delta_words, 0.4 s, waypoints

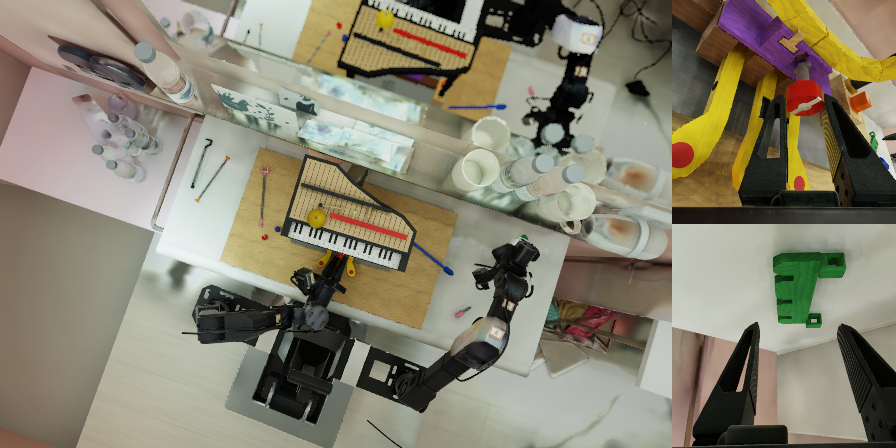R 522 1237 -24, 45 86 23, -47 1 88, 48. L 13 1154 -31, 47 18 86, 67 -71 -21, 21. Camera 1296, 0 100 6, 100 0 0

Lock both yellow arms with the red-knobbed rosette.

R right 0 open 1 L right 1 away 8 tipaway 0 close 11
